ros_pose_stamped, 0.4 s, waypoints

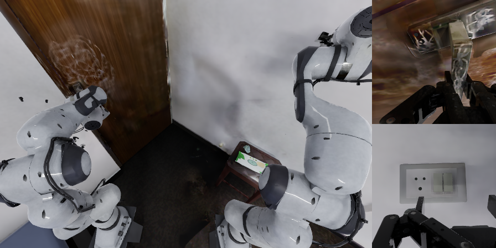R 593 -620 834, 75 -51 -42, 56 83 0, 87. L 618 586 455, 86 48 -14, 26 -19 95, 18. Camera -92 -47 1074, 64 2 -77, 8 -100 3
right_pose: {position: {x: 0.5928, y: -0.6197, z: 0.8339}, orientation: {x: 0.244, y: 0.807, z: -0.157, w: 0.514}}
right_gripper: {position: 0.0874}
left_pose: {position: {x: 0.6176, y: 0.5860, z: 0.4546}, orientation: {x: 0.476, y: 0.588, z: 0.608, w: 0.243}}
left_gripper: {position: 0.0185}

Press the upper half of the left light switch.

right_pose: {position: {x: 0.5930, y: -0.6198, z: 0.8340}, orientation: {x: 0.244, y: 0.808, z: -0.158, w: 0.513}}
right_gripper: {position: 0.0878}
left_pose: {position: {x: 0.6223, y: 0.5866, z: 0.4625}, orientation: {x: 0.421, y: 0.598, z: 0.610, w: 0.304}}
left_gripper: {position: 0.0004}
